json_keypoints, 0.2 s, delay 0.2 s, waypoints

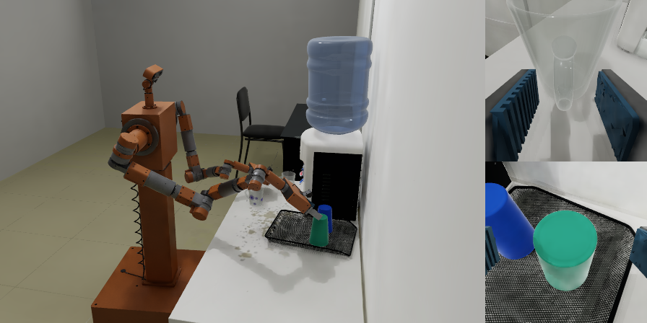R 757 -346 150, 73 20 -65, 26 -97 -1, 88. L 600 175 55, 86 29 -42, 32 -95 0, 37. Base. Camera 641 -1913 922, -10 93 -34, 99 11 0
{"right": {"points": [668.7, -370.7, 228.0, 742.9, -294.3, 150.8, 771.0, -398.1, 150.0]}, "left": {"points": [496.3, 140.8, 105.6, 608.7, 147.8, 55.3, 590.7, 202.1, 55.1]}, "base": [0.0, 0.0, 0.000]}

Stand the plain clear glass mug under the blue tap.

{"right": {"points": [668.1, -370.0, 226.9, 743.4, -294.1, 150.4, 771.1, -398.0, 150.0]}, "left": {"points": [496.4, 140.1, 105.3, 602.9, 165.5, 55.2, 596.5, 184.4, 55.2]}, "base": [-0.9, -0.8, -0.001]}
